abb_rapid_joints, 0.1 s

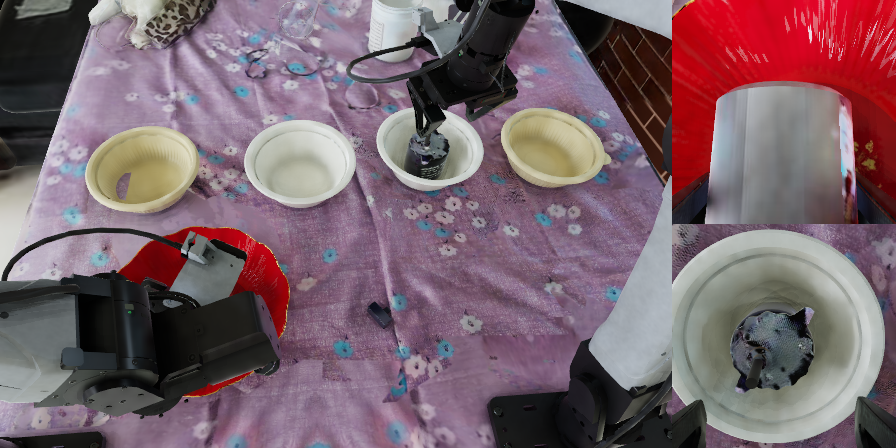R joints 14 107 90 -64 -1 -5, 373 -213 112, 14 5 -99, 33 -94 0, 76. L joints -76 80 34 -34 -39 -47, 155 119 34, 64 2 -76, -33 -89 -31, 64. Camera -82 -6 557, 55 -8 -83, -9 -100 4
T_ROB_R: MoveAbsJ [14.4,106.9,89.8,-64.3,-0.8,-4.9], vmax, fine, tool0;
T_ROB_R: g_MoveTo 76.2;
T_ROB_L: MoveAbsJ [-76.2,80.4,33.5,-33.7,-39.1,-46.8], vmax, fine, tool0;
T_ROB_L: g_MoveTo 64.4;

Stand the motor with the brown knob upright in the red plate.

T_ROB_R: g_MoveTo 75.6;
T_ROB_L: MoveAbsJ [-76.5,75.3,39.2,-41.3,-42.4,-47.1], vmax, fine, tool0;
T_ROB_L: g_MoveTo 23.3;
